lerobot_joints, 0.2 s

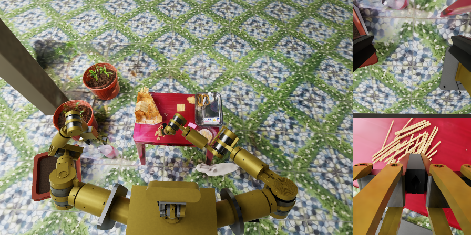R joints -28 111 49 -40 12 81 38, 485 78 39, 38 14 -91, 34 -94 0, 0. L joints 34 48 -63 -115 -78 136 -70, 346 495 120, 0 2 -100, 2 -100 -2, 91. Camera -87 -4 1323, 47 0 -88, 3 -100 2
{"right_j1.pos": -28.1, "right_j2.pos": 111.0, "right_j3.pos": 49.0, "right_j4.pos": -40.1, "right_j5.pos": 12.0, "right_j6.pos": 81.3, "right_j7.pos": 37.9, "right_grip.pos": 0, "left_j1.pos": 34.0, "left_j2.pos": 48.4, "left_j3.pos": -62.9, "left_j4.pos": -114.7, "left_j5.pos": -77.6, "left_j6.pos": 135.9, "left_j7.pos": -70.2, "left_grip.pos": 100}

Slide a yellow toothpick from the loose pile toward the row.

{"right_j1.pos": -28.5, "right_j2.pos": 110.7, "right_j3.pos": 48.9, "right_j4.pos": -40.5, "right_j5.pos": 12.1, "right_j6.pos": 81.1, "right_j7.pos": 37.7, "right_grip.pos": 0, "left_j1.pos": 34.0, "left_j2.pos": 48.4, "left_j3.pos": -62.9, "left_j4.pos": -114.7, "left_j5.pos": -77.6, "left_j6.pos": 135.9, "left_j7.pos": -70.2, "left_grip.pos": 100}
